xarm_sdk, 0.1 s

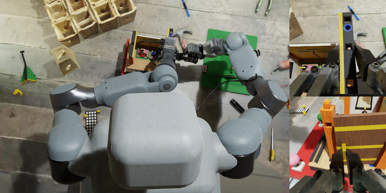R 425 -126 147, -5 87 -48, 100 6 0, 6. L 461 -100 272, 70 -14 -70, -20 -98 -1, 21. Camera 13 18 1544, 17 -1 -99, -3 -100 0
right.set_servo_cartesian([425.4, -126.1, 147.2, 179.9, -61.0, 93.7])
right.set_gripper_position(49)
left.set_servo_cartesian([460.5, -100.0, 271.8, -179.5, -45.6, -11.7])
left.set_gripper_position(177)

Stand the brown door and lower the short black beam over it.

right.set_servo_cartesian([425.4, -126.0, 147.4, 179.9, -61.0, 93.8])
right.set_gripper_position(0)
left.set_servo_cartesian([451.9, -97.9, 250.4, -179.6, -45.5, -11.4])
left.set_gripper_position(0)
